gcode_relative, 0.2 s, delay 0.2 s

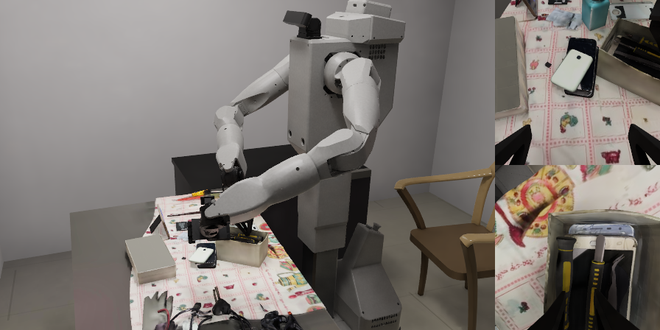R 435 245 98, -22 14 -96, 62 79 -2, 24. L 614 367 177, -15 -73 -67, -98 21 0, 81. Camera 974 1695 913, -33 -88 -34, -94 35 0

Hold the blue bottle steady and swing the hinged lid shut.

T1 G91 G1 X-4.4 Y-24.9 Z6.2 A3.3 B2.6 C-2.3 S29.3
T2 G91 G1 X0.0 Y0.0 Z0.0 A0.0 B0.0 C0.0 S80.9
